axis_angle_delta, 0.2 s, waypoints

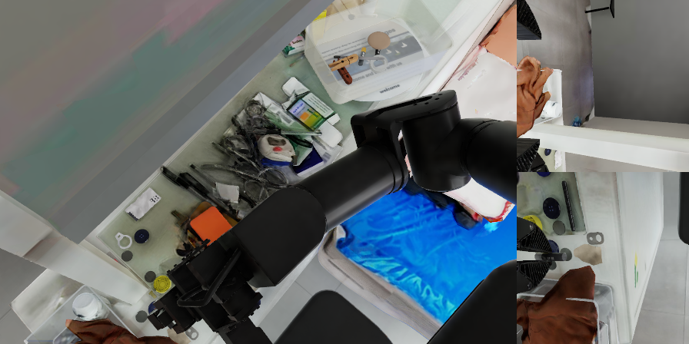R 343 84 51, 31 35 -88, 1 93 37, 8. L 271 232 172, 96 -12 -25, -12 -99 1, 105. Camera 180 36 773, 26 -31 -91, -76 -65 0

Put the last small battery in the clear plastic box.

right position: 0.7 -5.0 2.0; rotation: -0.89 -0.42 -0.16 2.8; gripper: 0.0
